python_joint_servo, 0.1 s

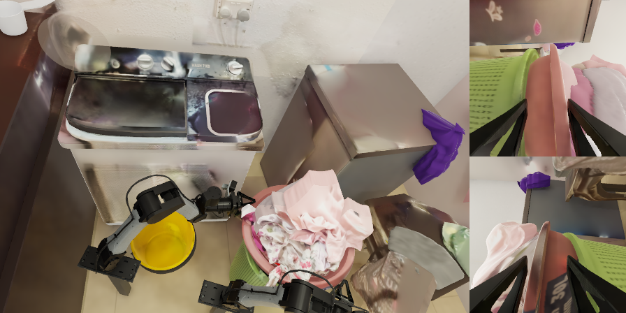R joints -97 122 47 84 -86 96, 123 -612 644, 98 -19 1, 0 -6 -100, 59. L joints -46 127 62 61 23 -87, 348 -220 624, 36 -93 -6, 1 -6 100, 59. Camera -245 -96 1707, 60 -1 -80, 23 -96 18
right.servo_j([-1.693, 2.121, 0.814, 1.470, -1.503, 1.673])
right.gripper.move(0.059)
left.servo_j([-0.799, 2.216, 1.083, 1.066, 0.405, -1.526])
left.gripper.move(0.059)

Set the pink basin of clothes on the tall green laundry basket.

right.servo_j([-1.767, 2.069, 0.822, 1.405, -1.523, 1.734])
left.servo_j([-0.737, 2.089, 0.916, 1.140, 0.448, -1.570])
